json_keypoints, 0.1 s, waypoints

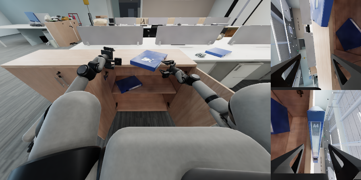R 639 -156 909, 72 70 1, -1 0 100, 74. L 622 217 986, 90 -33 -27, -25 10 -96, 89. Base. Camera 63 59 1219, 70 0 -72, 0 -100 0
{"right": {"points": [553.3, -239.4, 908.4, 640.1, -156.0, 862.3, 638.7, -155.7, 956.6]}, "left": {"points": [513.6, 256.8, 1017.5, 608.8, 222.3, 933.1, 635.6, 211.4, 1038.3]}, "base": [0.0, 0.0, 0.000]}

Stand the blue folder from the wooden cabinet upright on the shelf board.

{"right": {"points": [568.6, -229.6, 906.5, 655.5, -146.4, 862.7, 654.5, -146.2, 951.8]}, "left": {"points": [513.7, 257.2, 1017.2, 608.9, 222.2, 933.0, 635.3, 211.2, 1038.5]}}
